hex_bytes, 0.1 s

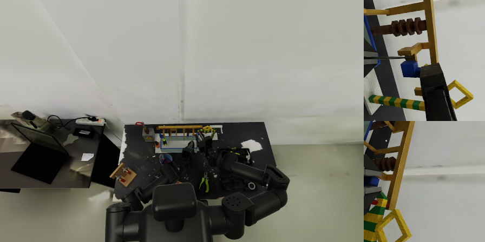R 113 1061 448, -33 35 88, 94 0 35, 15. L 71 1146 422, 35 26 90, 93 0 -36, 3. Camera 1300, 0 89 47, 100 0 0

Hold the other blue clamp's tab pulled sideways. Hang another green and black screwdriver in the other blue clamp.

800800800800800800FFF80C7FF801800800800FFF
